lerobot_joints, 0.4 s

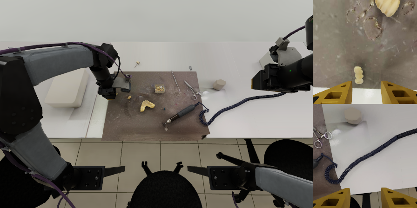R joints -6 78 80 -75 0 1, 277 -342 215, 29 -3 -96, -12 -99 0, 29. L joints -16 118 84 -59 0 69, 357 211 26, -4 1 -100, -100 -9 4, 27. Camera 55 0 555, 42 0 -91, 0 -100 0
{"right_j1.pos": -6.3, "right_j2.pos": 78.3, "right_j3.pos": 80.1, "right_j4.pos": -74.7, "right_j5.pos": 0.2, "right_j6.pos": 0.6, "right_grip.pos": 31, "left_j1.pos": -15.8, "left_j2.pos": 117.9, "left_j3.pos": 84.4, "left_j4.pos": -58.7, "left_j5.pos": -0.4, "left_j6.pos": 68.9, "left_grip.pos": 29}

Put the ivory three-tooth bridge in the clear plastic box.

{"right_j1.pos": -6.3, "right_j2.pos": 78.3, "right_j3.pos": 80.1, "right_j4.pos": -74.7, "right_j5.pos": 0.2, "right_j6.pos": 0.6, "right_grip.pos": 32, "left_j1.pos": -15.7, "left_j2.pos": 119.3, "left_j3.pos": 83.6, "left_j4.pos": -55.2, "left_j5.pos": 0.2, "left_j6.pos": 69.0, "left_grip.pos": 30}
